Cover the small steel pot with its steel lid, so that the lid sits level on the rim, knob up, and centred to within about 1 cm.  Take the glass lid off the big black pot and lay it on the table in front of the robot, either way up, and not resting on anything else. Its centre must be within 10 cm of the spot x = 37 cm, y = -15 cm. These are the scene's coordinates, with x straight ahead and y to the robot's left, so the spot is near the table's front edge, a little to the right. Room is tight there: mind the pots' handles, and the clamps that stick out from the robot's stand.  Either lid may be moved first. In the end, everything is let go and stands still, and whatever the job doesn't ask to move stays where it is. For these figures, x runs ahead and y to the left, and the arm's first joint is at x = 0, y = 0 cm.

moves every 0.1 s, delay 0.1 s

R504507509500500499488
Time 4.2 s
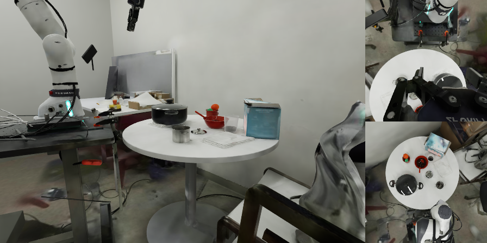C513 R441450514470595508464481591084e344387498

R509515517500500499488
R517528532499500497490
R522538545499501496500
R527548558499502495500
R529553564499502493500
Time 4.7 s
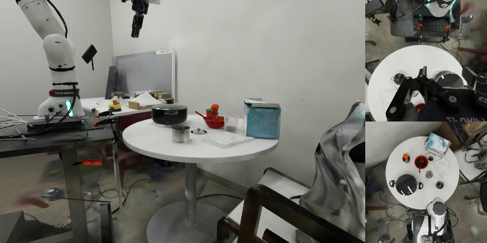C513 R448459524474596506462484591072e348386500

R531556566498503492500
R531556566498503492500
R530556566498503491500
R531556566499503491500
R531557565499503491500
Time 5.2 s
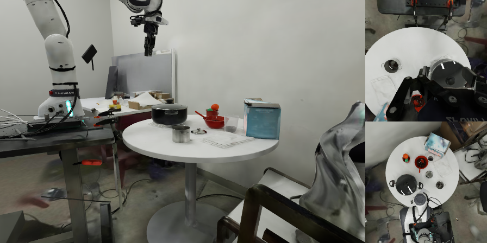C513 R460480548485599503461492592072e359386507

R531557565499504491500
R531559563499504492500
R531560562498503492500
R532561560498502493500
R535561559497502494500
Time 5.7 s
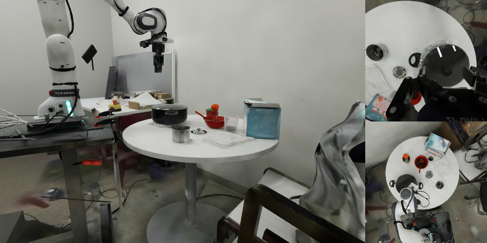C513 R470502571496600502462497592072e376388518

R534559554498502496500
R532557549498502497500
R528548539
R523540531
R517524520
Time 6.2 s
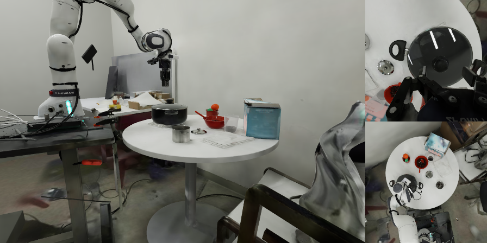C513 R478523587499600500463499593072e393395529

R512511512
R508502506
R505498504
R502498503
hold
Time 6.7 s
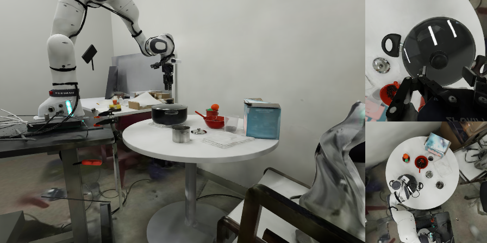C513 R482525590500600500464500593072e397399533

hold
hold
R500501498
R500501498
R500501498
R500501498
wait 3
R502510499
R503520500
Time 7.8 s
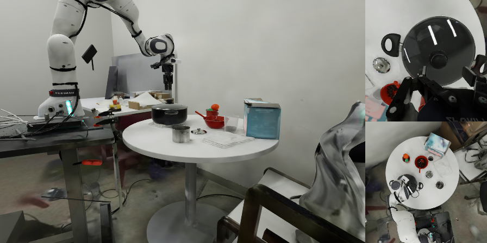C513 R482526590500600500464501593072e398400533

R504533501
R505541501
R504541501
R503538501
R503528502
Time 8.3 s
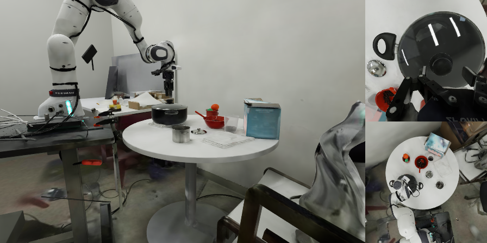C513 R482539590500600500464500593072e403404536

R504519502
R504509503
R504503503
R504499503
R504499502
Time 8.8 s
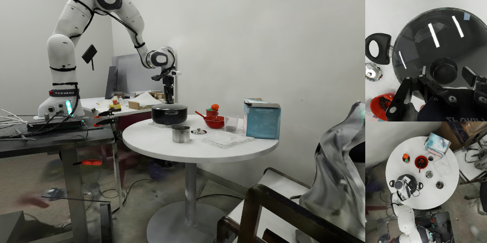C513 R482544590500600500464500593072e406407538

R503499502
R503499502
R502500502
R502500501
hold
hold
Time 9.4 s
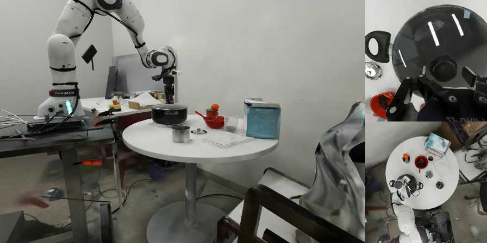C513 R483544591501600500464500593072e406407538

hold
hold
hold
R498499500500500501460
R498499500500500501460
R499499499500500501460
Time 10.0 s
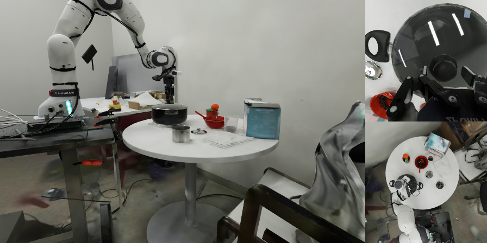C513 R483544591501600500464500593061e406407538

R499499499500500501460
R499499500500500501460
R499500500500500501460
R499500500500500501460
R499500500500500500460
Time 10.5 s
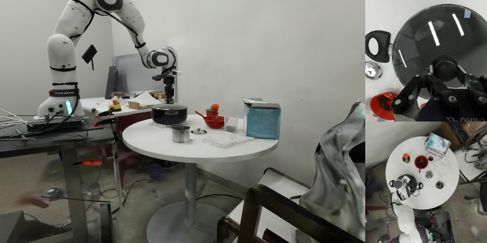C513 R483544591500600499464500593047e406407538

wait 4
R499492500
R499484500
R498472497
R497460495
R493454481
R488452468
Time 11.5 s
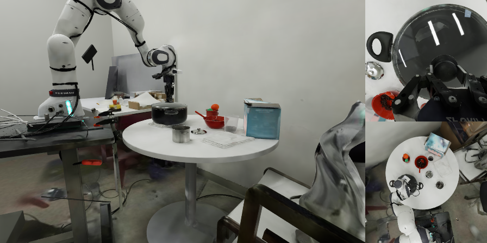C513 R483540590499600498464501593047e403404536

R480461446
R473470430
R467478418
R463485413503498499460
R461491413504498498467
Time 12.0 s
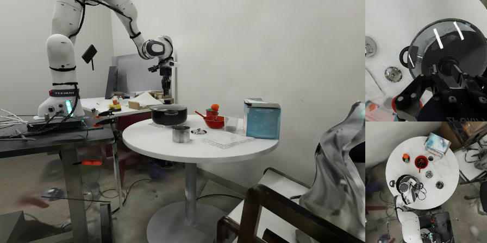C513 R477531567498600496465503594024e394396527

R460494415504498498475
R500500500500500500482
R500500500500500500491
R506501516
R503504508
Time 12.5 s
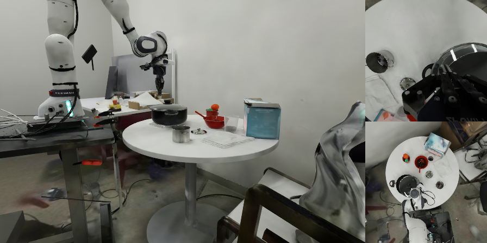C513 R471530552497600497464502593000e387391520

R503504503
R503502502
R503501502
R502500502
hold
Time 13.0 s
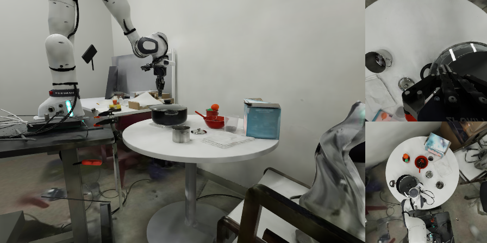C513 R472531553496600496465502594000e388392521

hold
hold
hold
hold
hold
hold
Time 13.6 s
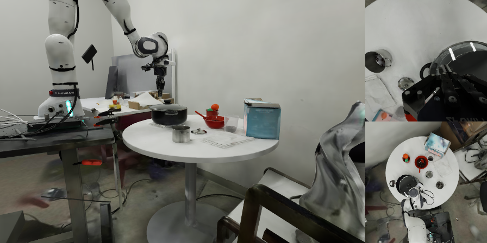C513 R472531553497600497465502594000e389392521

hold
hold
R504498510500500499540
R507497521501500499540
R513495538501500499540
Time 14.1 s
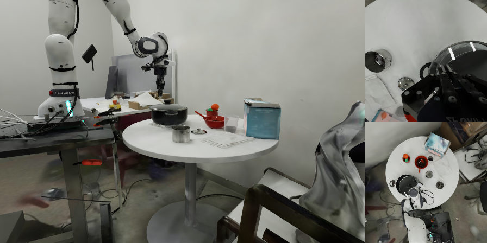C513 R473530555497600497465502594011e389392521

R517494551501500498540
R518494558501500499540
R517494560501500500540
R515496550501500500536
R513497541500500501528
